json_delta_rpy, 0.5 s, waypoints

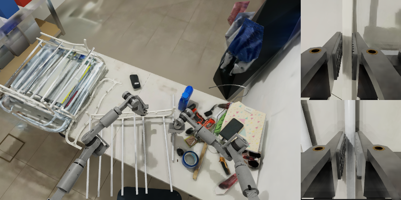R 543 -128 27, 16 -1 -99, 0 -100 1, 10. L 644 73 108, 16 -31 -94, -98 -13 -13, 10. Camera 74 31 1307, 49 1 -87, 6 -100 2

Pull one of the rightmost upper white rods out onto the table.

{"right": {"position": {"x": 6.0, "y": -0.4, "z": -0.2}, "rotation": {"roll": 0.0, "pitch": -0.6, "yaw": 0.6}, "grip": 0.00}, "left": {"position": {"x": 0.9, "y": 2.1, "z": -0.7}, "rotation": {"roll": 0.0, "pitch": 0.0, "yaw": 0.3}, "grip": 0.00}}
